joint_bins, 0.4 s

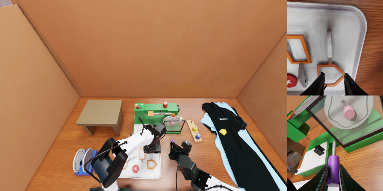R joints 50 57 6 28 32 50, 248 -96 136, 92 25 -31, 4 -82 -58, 15. L joints -43 102 69 -57 4 -44, 220 30 83, -4 -5 -100, 2 -100 5, 27. Camera -41 52 863, 70 5 -71, 3 -100 -3

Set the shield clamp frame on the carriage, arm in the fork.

128 128 128 128 128 128 0 128 131 120 136 128 128 72
